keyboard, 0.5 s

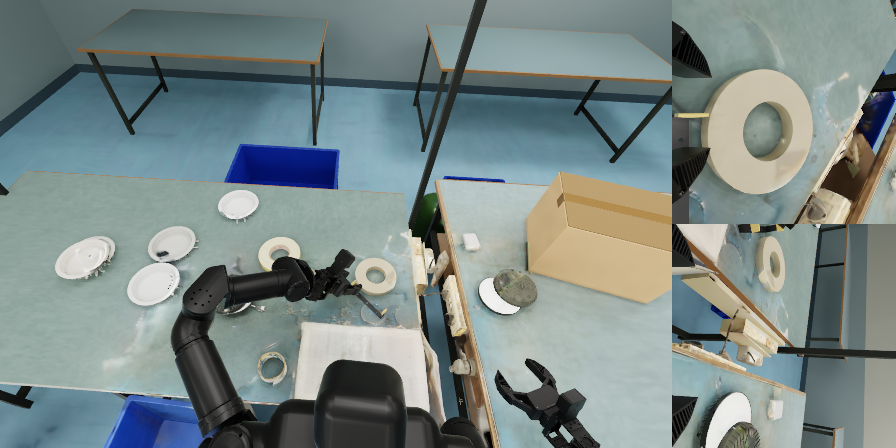R 512 946 298, -30 27 92, 95 -1 31, 94. L 88 1038 608, 53 71 47, 66 0 -75, 59. Camera 1087, 2 76 65, 100 -3 0

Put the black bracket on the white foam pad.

L> d2 f16 w4 x59
